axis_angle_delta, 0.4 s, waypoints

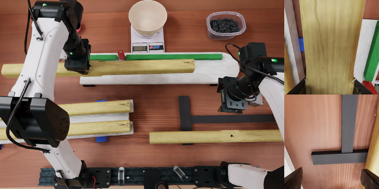R 251 -239 142, 0 16 -99, -100 6 1, 68. L 370 229 183, -5 1 -100, 100 2 -5, 43. Camera 62 22 783, 32 1 -95, -1 -100 -2

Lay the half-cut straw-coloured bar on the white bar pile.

right position: -11.0 -8.6 -0.7; rotation: 0.34 0.01 0.94 3.4; gripper: 6.8
left position: -11.0 11.6 1.4; rotation: -0.70 -0.70 0.12 2.3; gripper: 2.5
